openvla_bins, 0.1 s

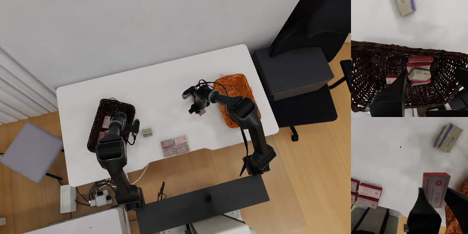R 130 -44 1395, 2 31 95, 79 -59 17, 38. L -280 89 1338, -14 34 93, -7 93 -35, 92. Camera 1428, 0 -29 -96

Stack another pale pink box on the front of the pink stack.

117 146 126 128 120 100 0 109 129 129 128 129 131 237
